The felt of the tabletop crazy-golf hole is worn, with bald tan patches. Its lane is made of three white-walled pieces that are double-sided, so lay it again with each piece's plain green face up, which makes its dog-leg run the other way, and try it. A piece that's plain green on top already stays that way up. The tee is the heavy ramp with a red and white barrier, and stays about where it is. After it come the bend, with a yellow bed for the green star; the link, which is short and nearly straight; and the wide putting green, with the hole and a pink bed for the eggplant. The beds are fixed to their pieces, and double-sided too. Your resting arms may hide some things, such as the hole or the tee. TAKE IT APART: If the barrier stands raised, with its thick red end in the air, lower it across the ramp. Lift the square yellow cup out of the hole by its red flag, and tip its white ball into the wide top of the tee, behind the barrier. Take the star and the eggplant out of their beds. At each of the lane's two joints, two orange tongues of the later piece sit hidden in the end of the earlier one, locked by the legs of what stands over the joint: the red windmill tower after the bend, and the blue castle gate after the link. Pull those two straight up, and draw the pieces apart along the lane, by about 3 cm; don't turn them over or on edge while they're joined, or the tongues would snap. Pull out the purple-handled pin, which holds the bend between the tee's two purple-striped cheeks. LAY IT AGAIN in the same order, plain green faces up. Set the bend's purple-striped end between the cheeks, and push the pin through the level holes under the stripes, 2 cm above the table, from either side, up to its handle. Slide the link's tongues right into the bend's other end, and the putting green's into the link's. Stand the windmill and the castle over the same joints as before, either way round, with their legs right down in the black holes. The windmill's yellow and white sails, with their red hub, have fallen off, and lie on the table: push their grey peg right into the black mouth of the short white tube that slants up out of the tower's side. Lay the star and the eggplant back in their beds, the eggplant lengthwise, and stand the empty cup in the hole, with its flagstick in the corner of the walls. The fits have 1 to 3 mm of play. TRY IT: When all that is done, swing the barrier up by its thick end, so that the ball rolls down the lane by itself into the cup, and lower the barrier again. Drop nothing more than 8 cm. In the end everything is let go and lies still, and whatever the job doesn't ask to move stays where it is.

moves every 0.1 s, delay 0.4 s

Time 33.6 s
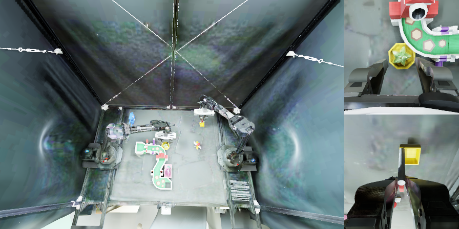C564 R567787372498594467400499502006 L494791330499597475400500504050

R500503502
R500503502
R500503502
R500503502
R500503502
R500503502
R499502502
R500502501
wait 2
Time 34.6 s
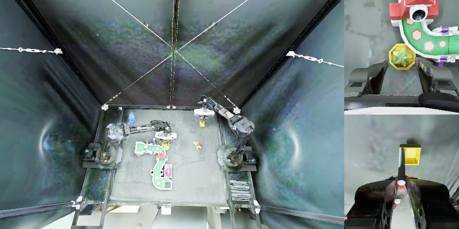C564 R567788372498595468400499502006 L494791330499597475400500504050

R500504501
R499507501
R499509500
R499509499
R499509499
R499510498499499501495
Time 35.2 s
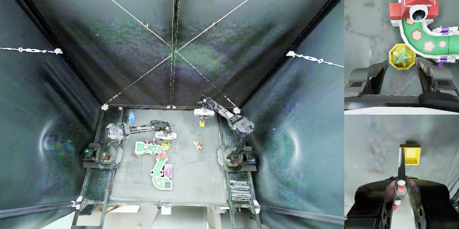C564 R567789373498595468400499503006 L494791330499597475400500504050

R498507499
R500500500500500500495
hold
R500500499
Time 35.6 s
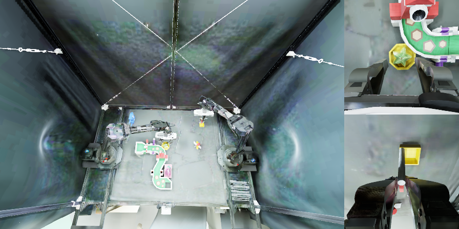C564 R567791373498595468400499503006 L494791330499597475400500504050

hold
L499502500500499499509
L498504500500497500509
L496507499500497501506
L494509498500497502500
L492510498499497502500
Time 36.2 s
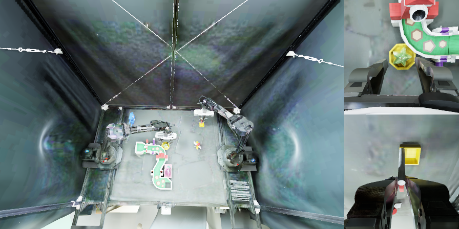C564 R567791373498595468400499503006 L494791330499597475400500504052

L492511498499496502500
L493509498500497501500
L495508498
L496508497
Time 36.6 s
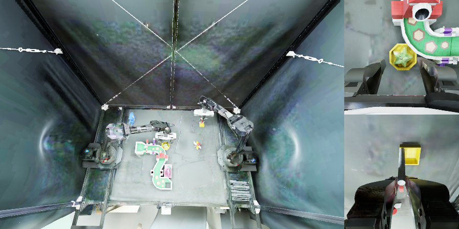C564 R567791373498595468400499503006 L494792330500597476400501501059

L496510497
L497511496
L497512495
L496514495
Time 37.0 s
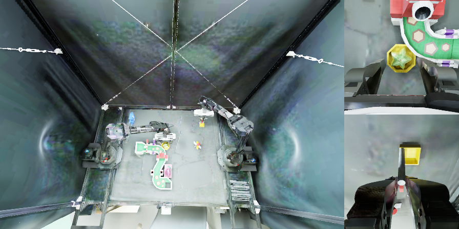C564 R567791373498595468400499503006 L493795329501597476400501498059

L495516495499500503500
L494515496499500503500
L494513496499500503500
L495511497499500503500
